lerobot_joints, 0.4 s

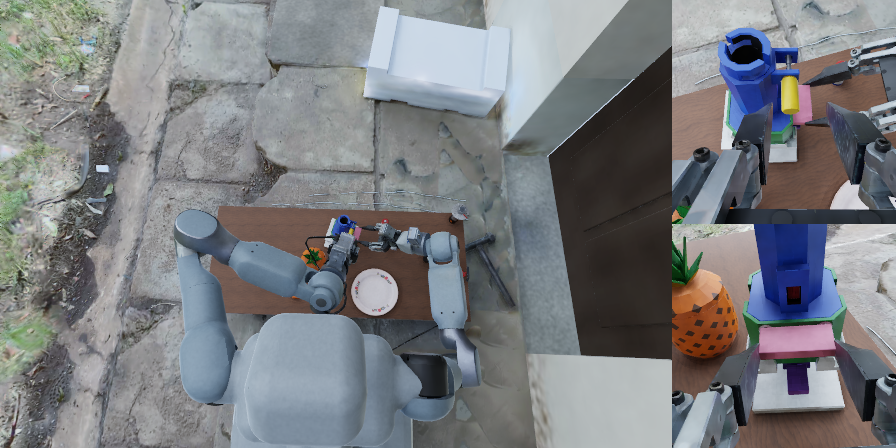R joints 121 -62 -154 90 2 -9 -74, 441 -107 282, 25 85 -47, 96 -28 -1, 50. L joints -14 -69 75 -127 -111 -7 -86, 395 -68 391, 68 -22 -70, -30 -95 1, 35. Camera 70 -38 1529, 31 1 -95, 3 -100 0
{"right_j1.pos": 120.8, "right_j2.pos": -61.8, "right_j3.pos": -153.6, "right_j4.pos": 89.6, "right_j5.pos": 1.7, "right_j6.pos": -9.2, "right_j7.pos": -73.5, "right_grip.pos": 49, "left_j1.pos": -13.6, "left_j2.pos": -68.6, "left_j3.pos": 75.3, "left_j4.pos": -126.8, "left_j5.pos": -111.4, "left_j6.pos": -6.8, "left_j7.pos": -85.7, "left_grip.pos": 35}

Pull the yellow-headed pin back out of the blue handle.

{"right_j1.pos": 120.8, "right_j2.pos": -61.8, "right_j3.pos": -153.6, "right_j4.pos": 89.6, "right_j5.pos": 1.7, "right_j6.pos": -9.2, "right_j7.pos": -73.5, "right_grip.pos": 38, "left_j1.pos": -15.4, "left_j2.pos": -68.6, "left_j3.pos": 79.3, "left_j4.pos": -123.6, "left_j5.pos": -111.6, "left_j6.pos": -9.4, "left_j7.pos": -80.9, "left_grip.pos": 34}
